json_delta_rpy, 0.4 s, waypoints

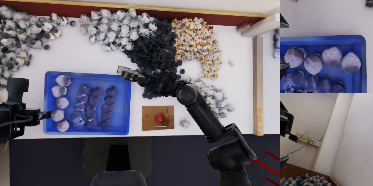R 384 -10 258, 19 93 30, 35 22 -91, 62. L 227 309 168, -2 0 -100, -5 -100 0, 64. Camera 322 -5 854, -2 -12 -99, 0 -99 12

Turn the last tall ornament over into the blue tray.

{"right": {"position": {"x": 0.0, "y": 0.1, "z": 0.0}, "rotation": {"roll": -0.1, "pitch": 0.0, "yaw": 0.0}}, "left": {"position": {"x": 24.5, "y": 14.7, "z": 12.7}, "rotation": {"roll": 0.0, "pitch": -0.6, "yaw": 0.3}, "grip": 0.59}}
